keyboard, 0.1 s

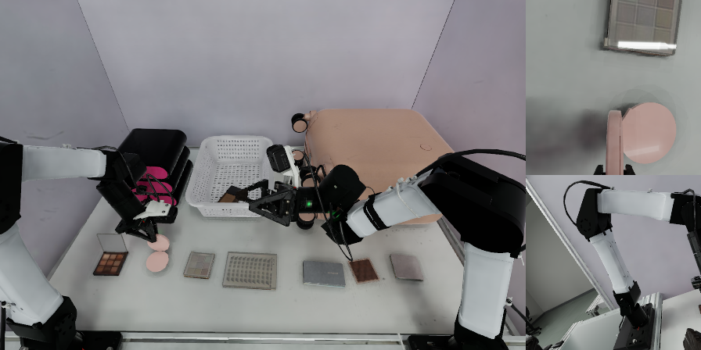R -31 391 363, -94 -24 -23, -33 52 79, 91. L -296 604 427, 34 93 -15, 0 -16 -99, 8. Camera 682, 0 67 75, 100 0 0

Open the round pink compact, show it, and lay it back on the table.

L> z20
